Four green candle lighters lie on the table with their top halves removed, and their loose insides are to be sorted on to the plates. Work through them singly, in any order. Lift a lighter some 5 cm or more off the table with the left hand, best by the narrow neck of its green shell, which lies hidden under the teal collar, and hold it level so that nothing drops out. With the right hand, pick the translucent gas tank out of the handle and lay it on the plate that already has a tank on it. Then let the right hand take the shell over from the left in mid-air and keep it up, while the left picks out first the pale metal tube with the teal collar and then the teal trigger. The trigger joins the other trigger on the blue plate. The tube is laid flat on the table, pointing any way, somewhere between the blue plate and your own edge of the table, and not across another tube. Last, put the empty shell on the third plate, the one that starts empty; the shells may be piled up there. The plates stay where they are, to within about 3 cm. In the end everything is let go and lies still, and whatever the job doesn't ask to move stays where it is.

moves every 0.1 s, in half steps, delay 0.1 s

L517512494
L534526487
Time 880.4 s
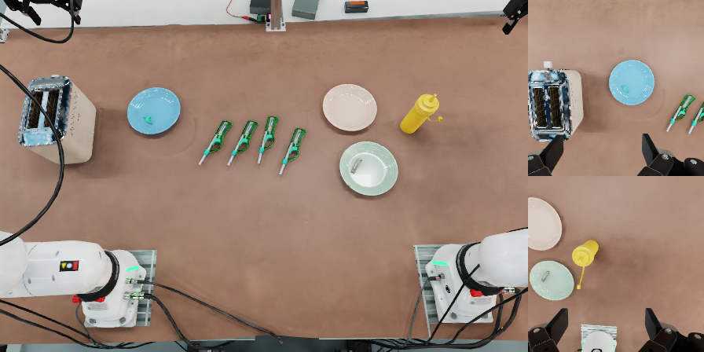C571 R651654392501598481600500509088e644592288 L375647396494600498600506506089e381591278

L555542480500500500460
L569552472502500499460
L566544468502498499460
L569544461504500499460
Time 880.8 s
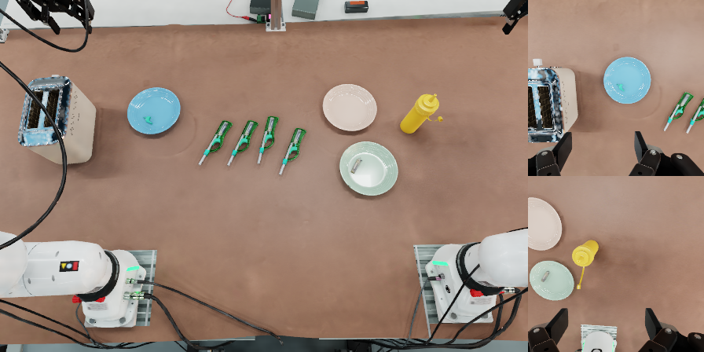C571 R651654392501598481600500509088e644592288 L382654395494600497600506506066e382591278

L570542459506500498474
L574546458508500498484
L556534463508500498495
L558536462508500498500
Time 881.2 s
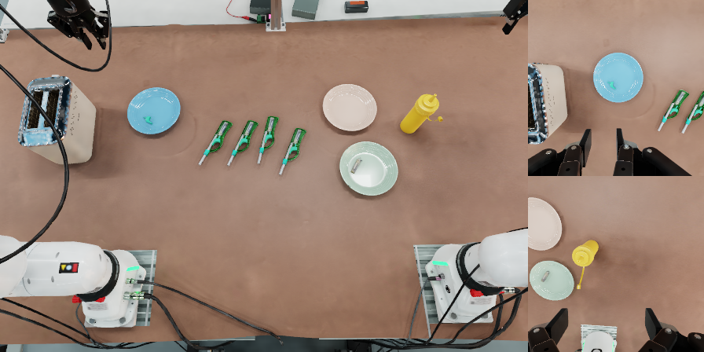C571 R651654392501598481600500509088e644592288 L392661391494600498600506505032e383590274

L560538462507502496500
L570544459507502496500
L557534465507502496500
L559536464507500496500
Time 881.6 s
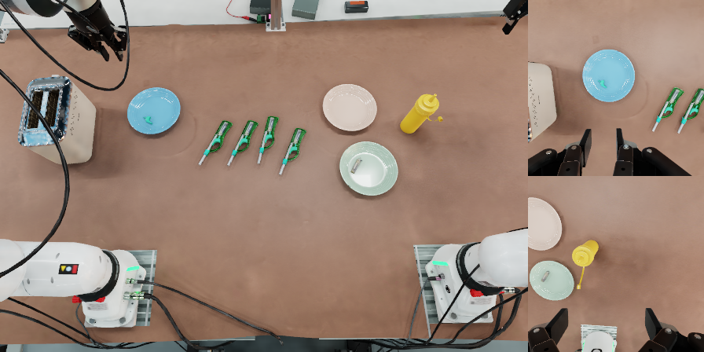C571 R651654392501598481600500509088e644592288 L401669387494600500600506503032e384590270

L561538465507500496500
L570544461509502496500
L555532467507502496500
L559534464507502496500
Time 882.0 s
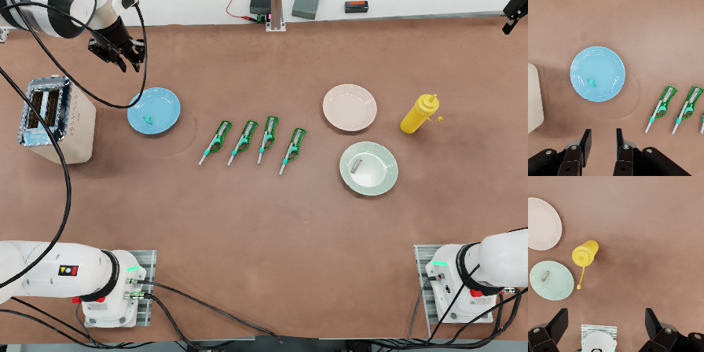C571 R651654392501598481600500509088e644592288 L409675384495600502600505501032e385589267

L559536466507502496500
L569542463509502496500
L555532467507500496500
L557534466507500496500
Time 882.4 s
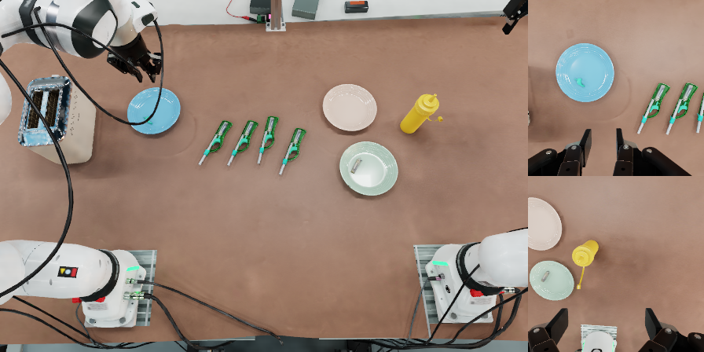C571 R651654392501598481600500509088e644592288 L418682381495600504600505499032e386589266

L559536466507500496500
L567542464509502496500
L554532467507502496500
L555534467507502496500
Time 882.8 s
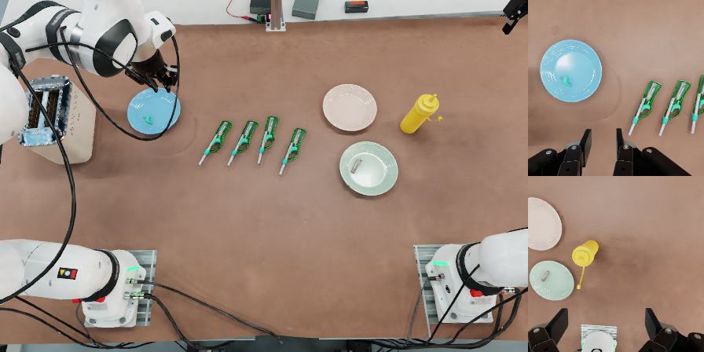C571 R651654392501598481600500509088e644592288 L426689378496600506600504498032e387589265

L558536468507502496500
L566544468507502496500
L553534474505500497500
L556540475505500497500
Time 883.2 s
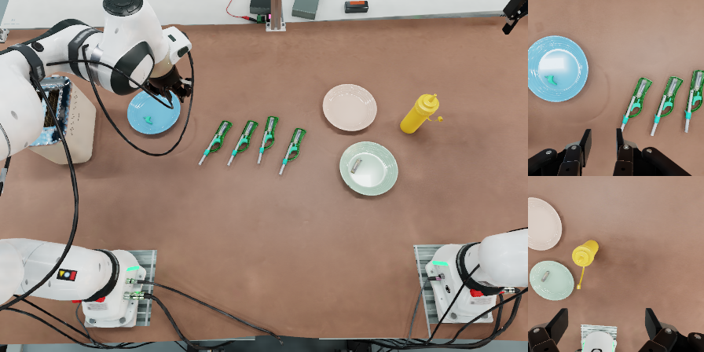C571 R651654392501598481600500509088e644592288 L435695374497600509600504496032e389589265

L560544478505502497500
L571554477507502496500
L556544483505502497500
L556548483506502498500
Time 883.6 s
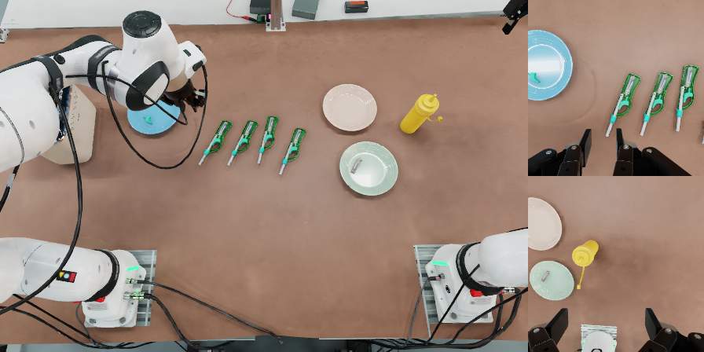C571 R651654392501598481600500509088e644592288 L443701370499599511600502495032e390589266

L556550485506504500500
L566556483508504500500
L554544486506504500500
L556548483506504500500
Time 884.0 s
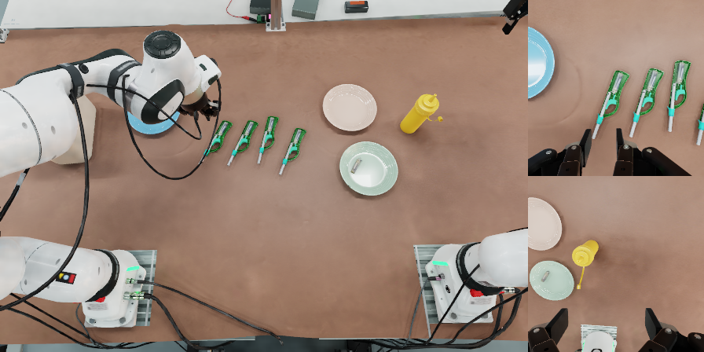C571 R651654392501598481600500509088e644592288 L452709367500599513600501493032e392590269

L558550485506504500500
L566556483508504498500
L554544486506502498500
L556550485506504498500
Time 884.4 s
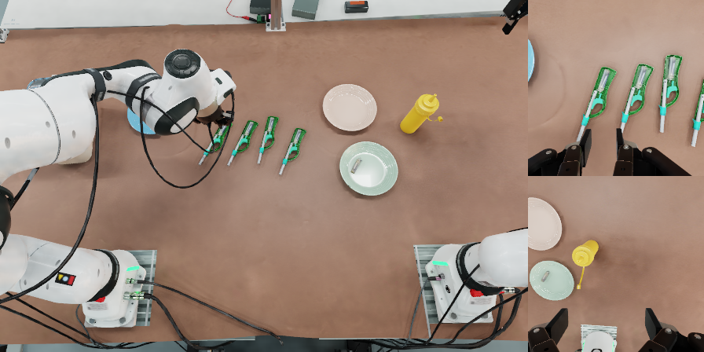C571 R651654392501598481600500509088e644592288 L460716364500599515600501491032e394591274

L559552487506504498500
L566558485506504498500
L557546487
L561548488504504499500
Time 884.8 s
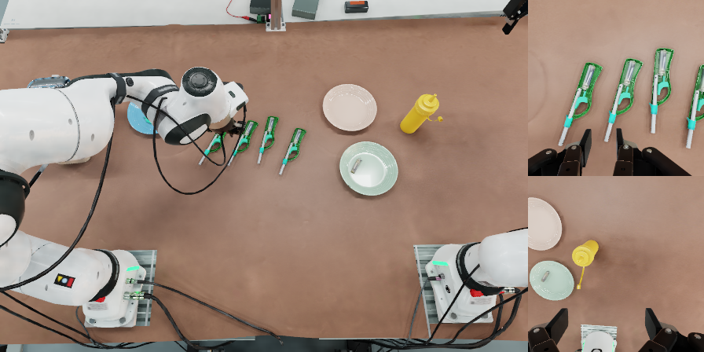C571 R651654392501598481600500509088e644592288 L467724361501598517599501489032e397593280

L564550494506504498500
L575556493508504498500
L561546496505502497500
L561554496505502497500
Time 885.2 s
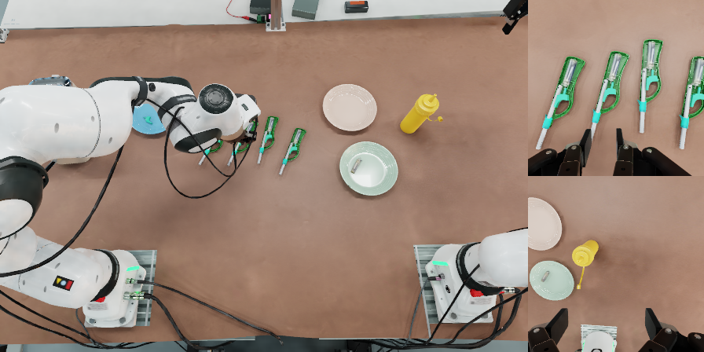C571 R651654392501598481600500509088e644592288 L475731357501598519599501487032e400596286

L556554502506504498500
L555552504506504498500
L554548502506504498500
L541532506
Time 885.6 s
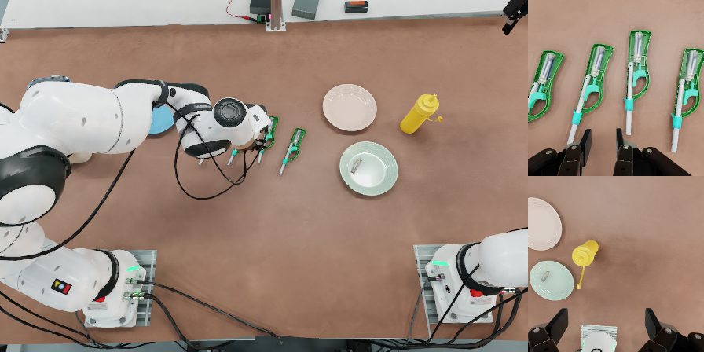C571 R651654392501598481600500509088e644592288 L482739355502598520599501486032e405600292

L532528510
L526524514
L522522515506500498500
L522522513506500498500
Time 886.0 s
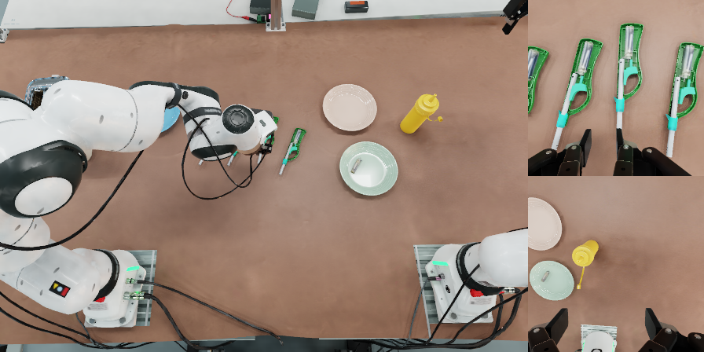C571 R651654392501598481600500509088e644592288 L486744355503598521599500485032e408604295

L521520511
L521520511
L521518511506502498500
L521518511506502498500
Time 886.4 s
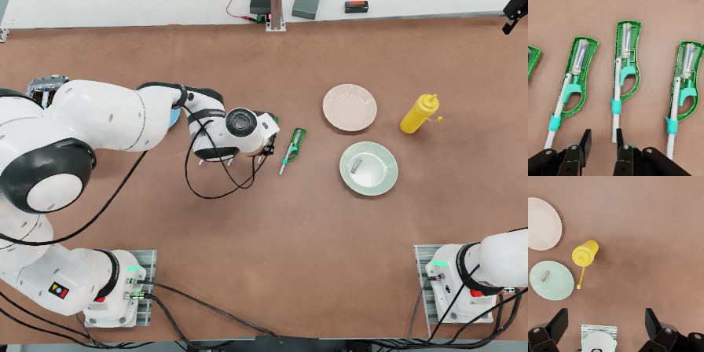C571 R651654392501598481600500509088e644592288 L488747355503598521599500485032e410605297

L519514510
L515508511
L513502511
L509500512
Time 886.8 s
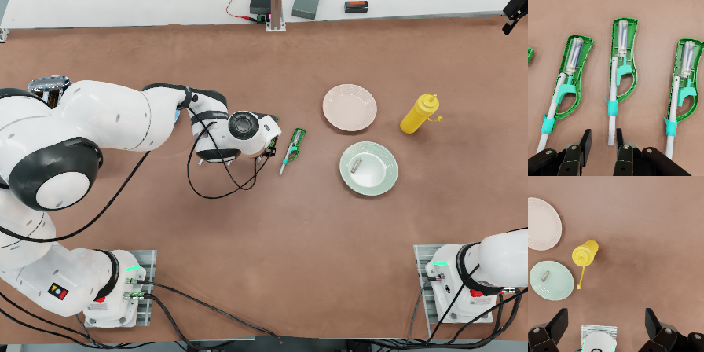C571 R651654392501598481600500509088e644592288 L489749355503598522599500484032e412607298

L509498510
L509498510
L508500506
L507500504
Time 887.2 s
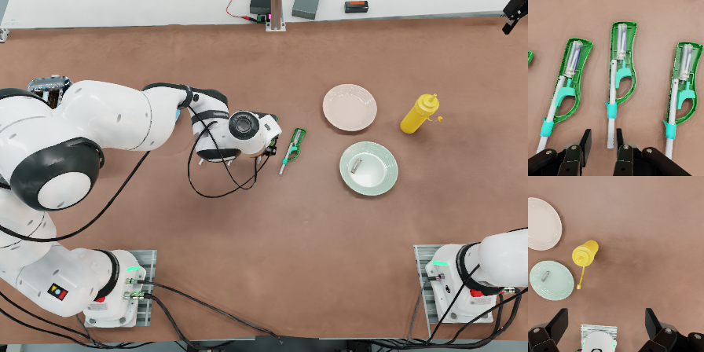C571 R651654392501598481600500509088e644592288 L489749356504597523599500484032e412607298

L504502501
hold
hold
hold
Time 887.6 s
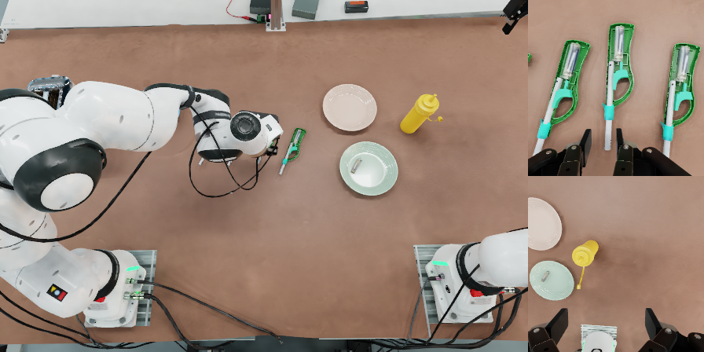C571 R651654392501598481600500509088e644592288 L490749356504597524599500484032e413607298

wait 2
L504514507500502500500
L507528513500506500500
L509528512
L510536514
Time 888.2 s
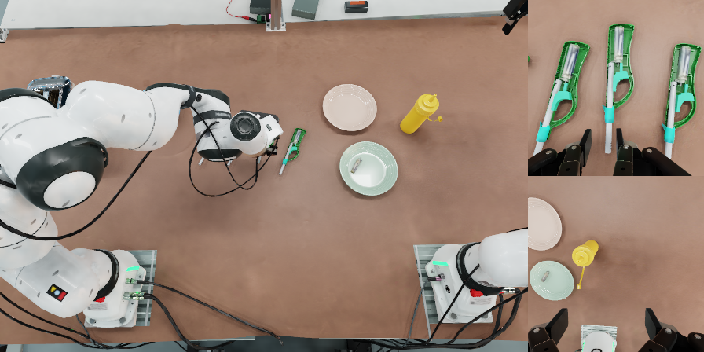C571 R651654392501598481600500509088e644592288 L490750357504597524599500483032e413608299

L510534514498504501500
L510530514
L509526512
L506522509
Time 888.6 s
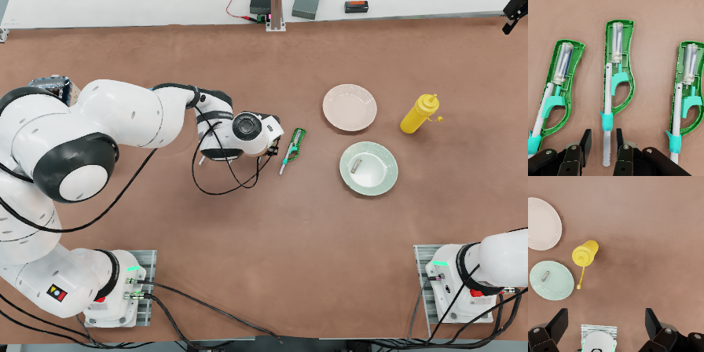C571 R651654392501598481600500509088e644592288 L491756359504597523598500482032e415612302

L506520507
L505516505
L503516503
L503516503
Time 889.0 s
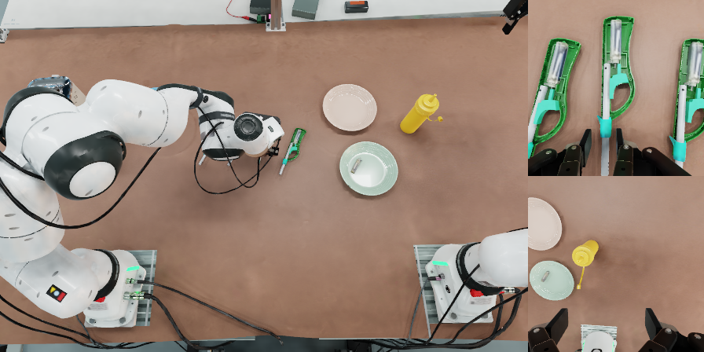C571 R651654392501598481600500509088e644592288 L492758360504597523598500481032e417614304

L502510501
L502506501
hold
hold
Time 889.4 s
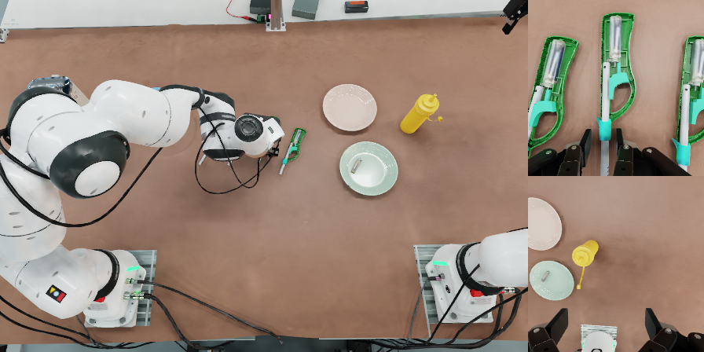C571 R651654392501598481600500509088e644592288 L492760360504597523598500481032e417615305

hold
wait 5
L500500500500502500480
L500500500500502500480
L500500500500502500480
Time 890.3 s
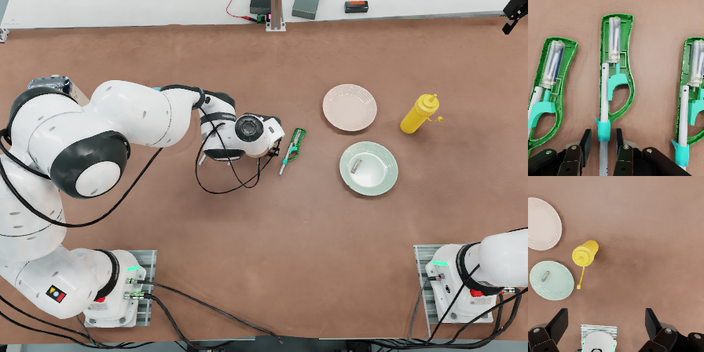C571 R651654392501598481600500509088e644592288 L492760360504597523598500481025e418615305

L500500500500500500494
hold
hold
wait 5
L500500500500500500488
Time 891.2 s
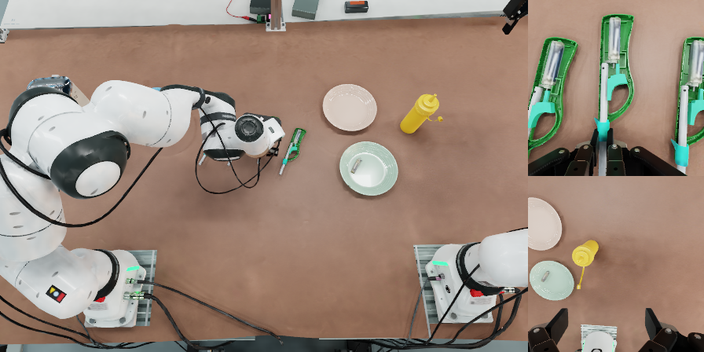C571 R651654392501598481600500509088e644592288 L492760360504597523598500480012e418615305

L500500500500500500488
L500500500500500500488
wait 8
L500490500
L501480502
L504466514
L504452524
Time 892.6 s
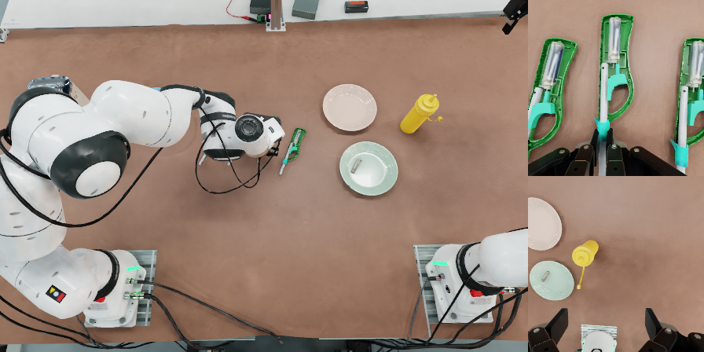C571 R651654392501598481600500509088e644592288 L492760361505597524598500481012e417615305

R482512503502494501460 L505444534500514500490
R464524505503488505460 L503442543499528502490
R442542509506478507460 L501448543497538503490
R425552507509472510460 L499456544497542503490
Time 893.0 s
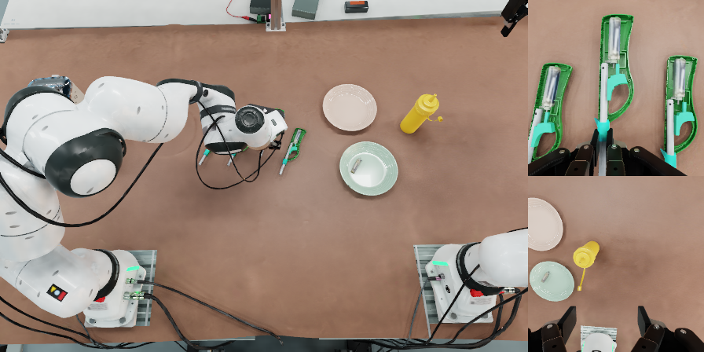C571 R649656393502598481599501511065e644592288 L495754366507597525596500472012e416614305

R431548504509474510472 L498468533497534503490
R428546500509472512482 L501476529494532502490
R427544496509472512492 L505482526494532502490
R422544495512470513500 L509484529494536502490
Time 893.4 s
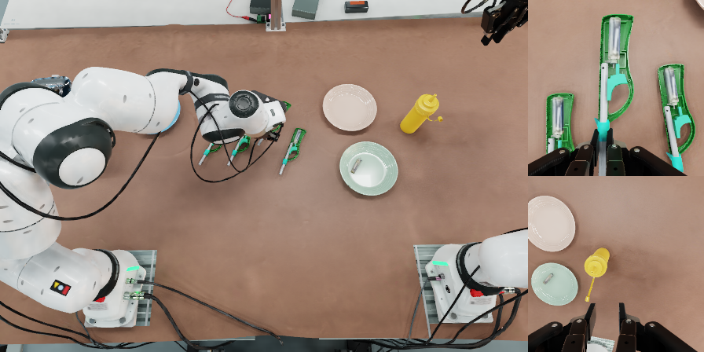C571 R638664396501599485597503524030e642591288 L495749373511596524589501455012e411614308

R442530492509476512500 L507490521494526502490
R440532493509476512500 L510492524494526500490
R436534494509474512500 L511492526492528500490
R427542496510470514500 L514490529492532500490
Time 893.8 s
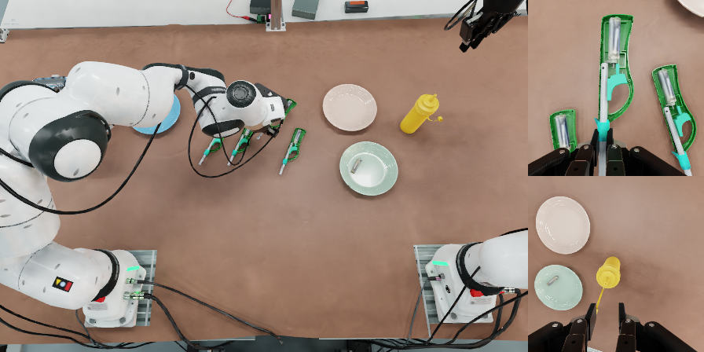C571 R628672397498599489592506537030e641591287 L496747377514596522580502441012e408616311

R442532492507478511500 L510492524494524500490
R438534493509476510500 L511492526494524500490
R435536498509474512500 L513492528494528500490
R426542501510470514500 L514488531494532500490
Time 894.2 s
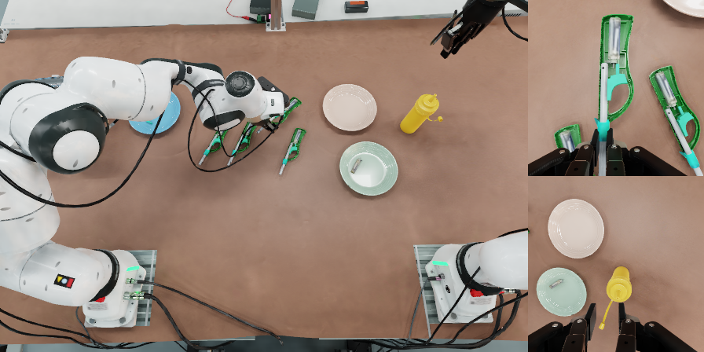C571 R620677398495600491588508547030e640591287 L497746381516597520573503432012e406618314

R444532498507478511500 L513490526493524498490
R440536499507478511500 L513490528493526498490
R435540505509474512500 L513490528491528498490
R424550509510470514500 L514488531491534498490
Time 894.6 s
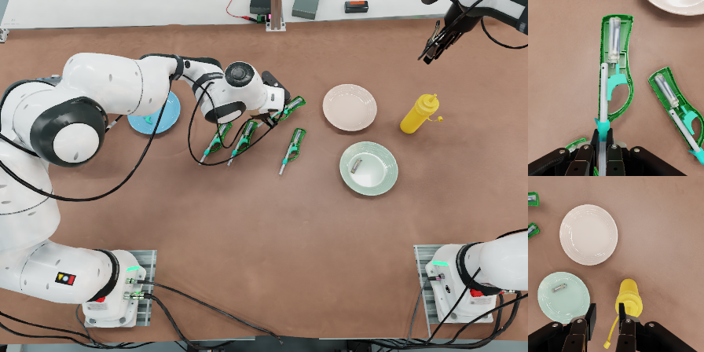C571 R611683398492600495581509558030e639591287 L498746386518597518563503422012e405621317

R439540505507478511500 L512488524491524498490
R437542506507476511500 L513488528493526496490
R434544509507474511500 L516488529493528496490
R422548510509470512500 L516486531493534496490
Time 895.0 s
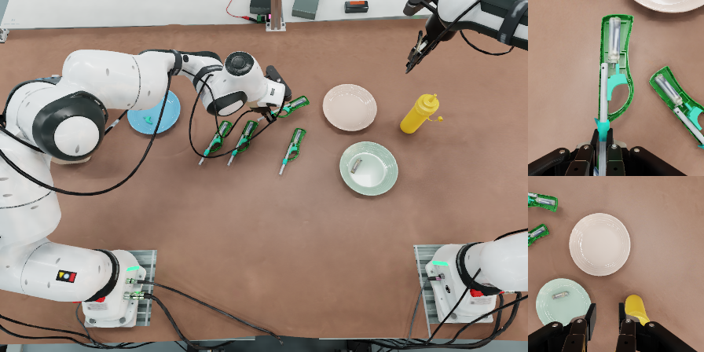C571 R601689399489599497573510567030e637592288 L499745390519597515551504414012e403624320

R440538507507478511500 L515486525493524496490
R436540506507478511500 L515488527493526496490
R434542509507474511500 L516488529491528496490
R424548509507470513500 L517484533491534496490
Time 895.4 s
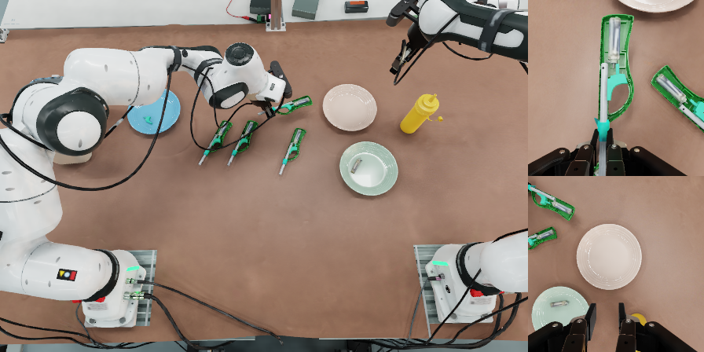C571 R591697400485599500563510577030e635593292 L500745395520597512537504407011e402629323

R440538507505478511500 L515484527491526496490
R436542508507478511500 L516484529492526494490
R433542511507474513500 L516486529492528494490
R423546512509470512500 L517484533492532494490
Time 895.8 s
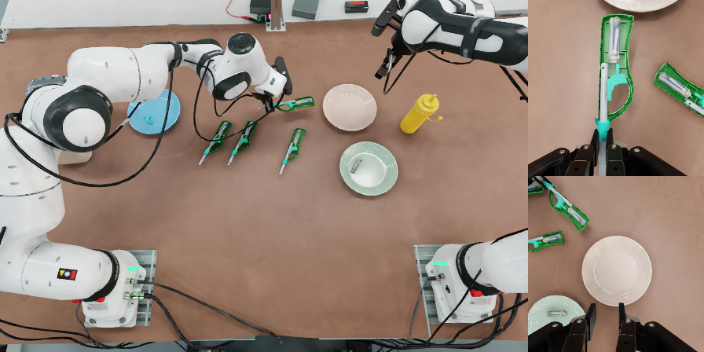C571 R582702401481598501554510583030e633595295 L501745399521597510525504403011e402633326

R438536508507478511500 L513484526490524494490
R434538509507478511500 L515484527490524494490
R430540510507474513500 L515484527490526494490
R421544512507470513500 L516482529492528492490
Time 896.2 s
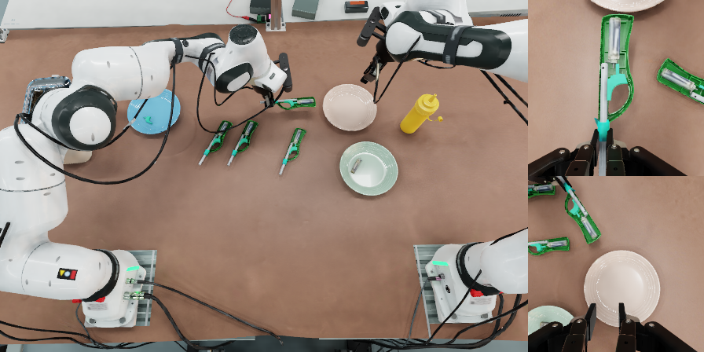C571 R573709402478597502544508590030e631597299 L502744404521598506512504401011e403638328

R437534512507478511500 L516482523492522492490
R430536516507478511500 L514484513492512492490
R424538518507474513500 L511484503492506494490
R414542518508470514500 L510484497492504494490
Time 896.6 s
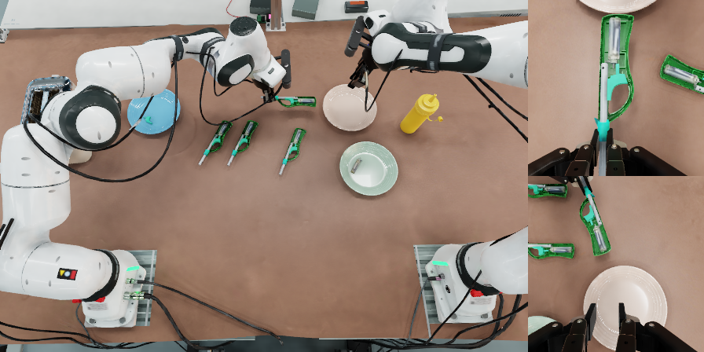C571 R564715402474596502532506594030e629600304 L503744407522598504503503400011e403642330

R430532518505478511500 L509482496492504494490
R430534518505478511500 L507480496492504494490
R433530520507478511500 L506482498493502496490
R432528518507478511500 L502490501
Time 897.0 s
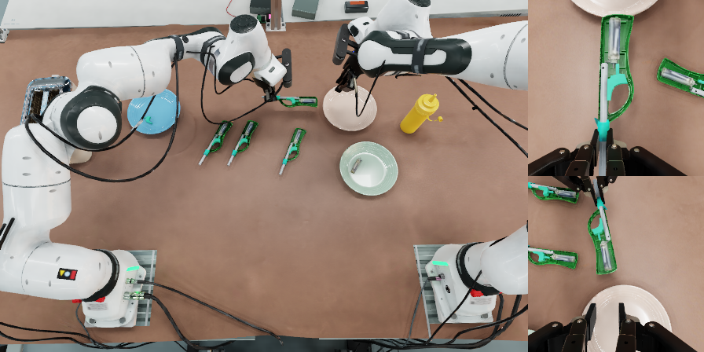C571 R555722403470595502521505598030e626604309 L504743407523597502501502400011e403642330

R436526515507480511500
R450518513504486509500
R458512513504488509500 L498504499
R462508514502490508500
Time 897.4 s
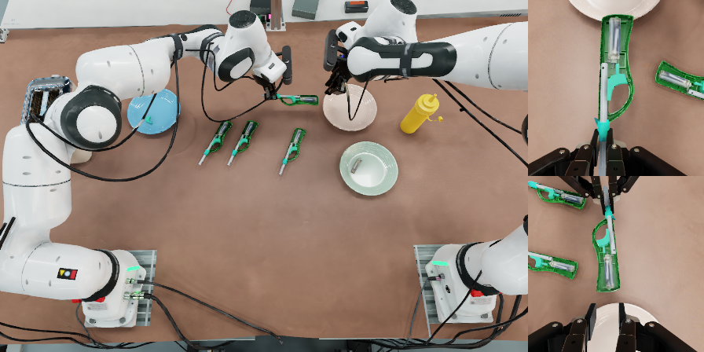C571 R548726403467594502512502599030e624607313 L504742407524597500501500400011e403643330

R464506512502490508500
R466506511502490508500
R468506511502490508500
R468506511504492507500
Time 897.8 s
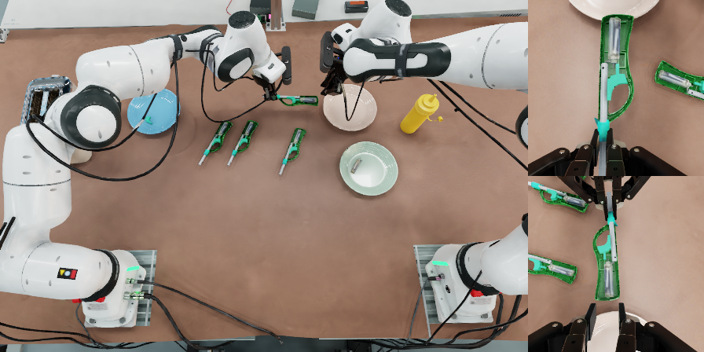C571 R545728404466594501508502600030e624609315 L504743407524597499501499400011e403643330

R468506511504492507500
R470504510502492508500
R475502508502494506500
R482498509502496506500
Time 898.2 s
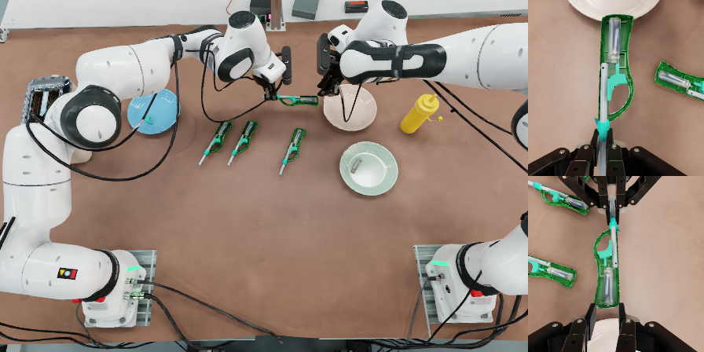C571 R542729404465594501505500600030e623610316 L504742407524597499501499400011e403643330

R484496508
R486496508
R486496508
R487496507
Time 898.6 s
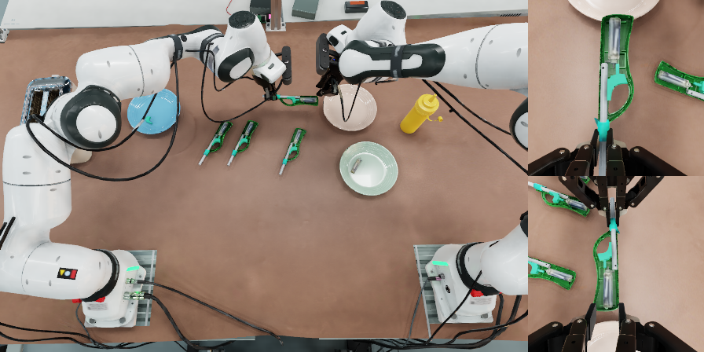C571 R541729404464593501504500600030e623611317 L504742407524597499501499400011e403643330

R491498504
R497500503
hold
hold
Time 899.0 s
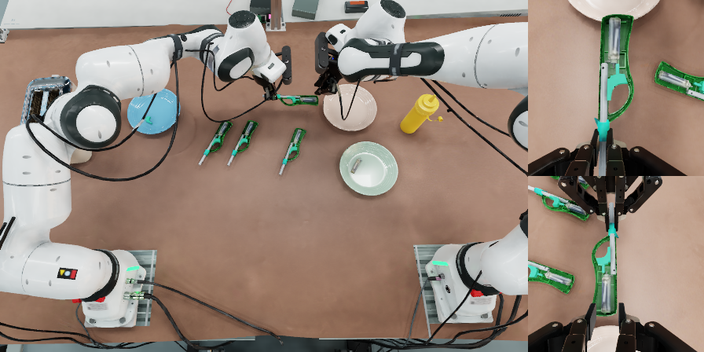C571 R540729405462593501503500600030e623612317 L504742407524597500501499400011e403643330

hold
hold
hold
hold
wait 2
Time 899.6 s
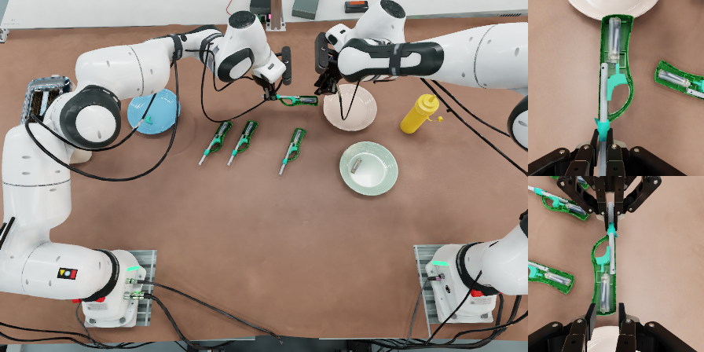C571 R540729405462593501503500600030e622612317 L504742407524597500501499400011e403643330

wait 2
R491516496500502500500
R482530494499504502500
R475538492499506502500
R475544492
R478542493
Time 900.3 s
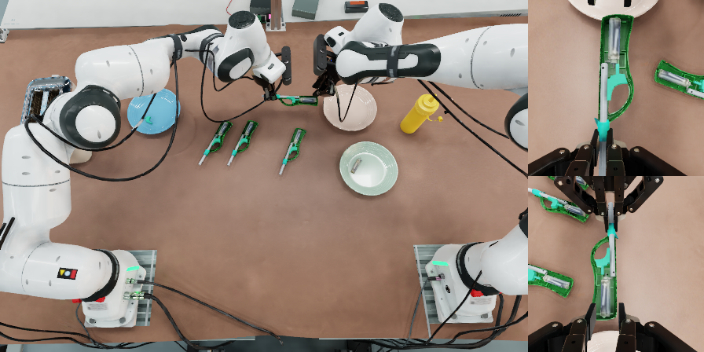C571 R538731405461592502504500600030e622613318 L504742407524597500501500400011e403643330

R480534495
R483526496
R485518498
R485516500
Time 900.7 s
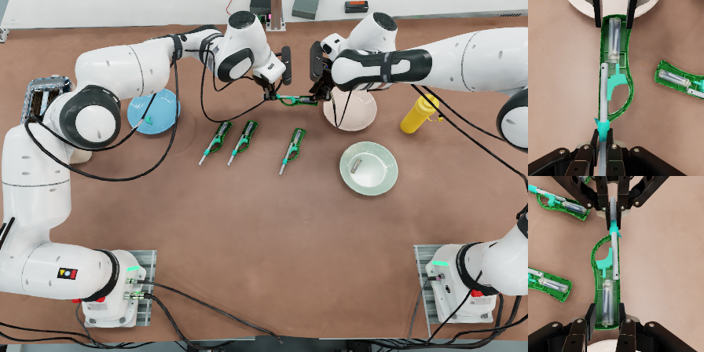C571 R536737404461592501504500600030e621615320 L504742407524597500501500400011e403643330

R488518501
R488520501
R488520501
R488516503
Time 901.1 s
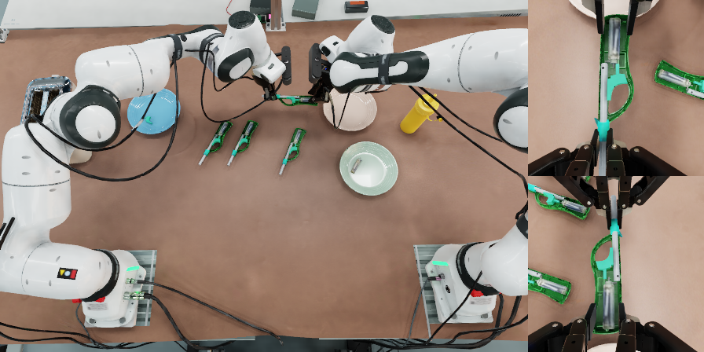C571 R536739404461592501504500600030e620617321 L504742407524597500501500400011e403643330

R490510503
R492506502
R492504502
R492502502
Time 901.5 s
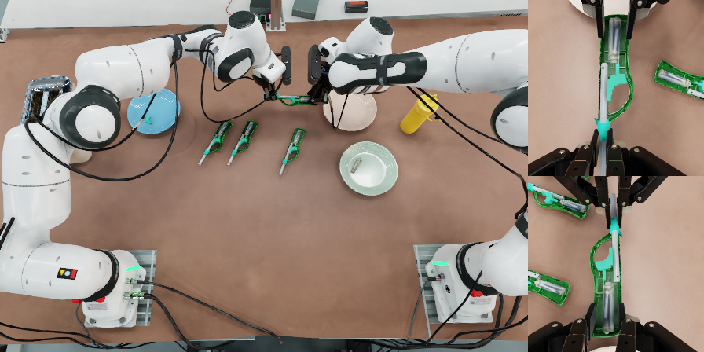C571 R535740404461592501505501600030e620617321 L504742407524597500501500400011e403643330

R494504502
R499504502
R503504503
R505504503501502498483
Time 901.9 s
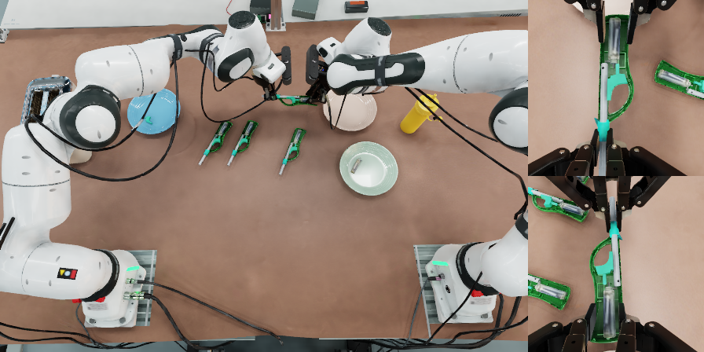C571 R534740403461592501506501600030e619618321 L504742407524597500501500400011e403643330

R505502503502500499483
R502500501502500499483
hold
hold
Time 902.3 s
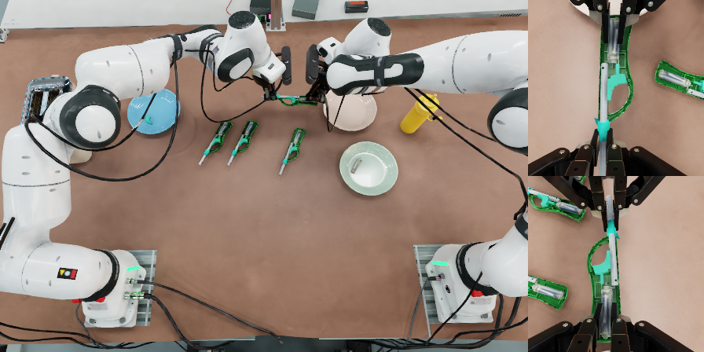C571 R534740404461592502507500600014e619618322 L504742407524597500501500400011e403643330

R503500497
R503500497
R503500497
R503500497
R503500497
R503500497
R503500497500500500486
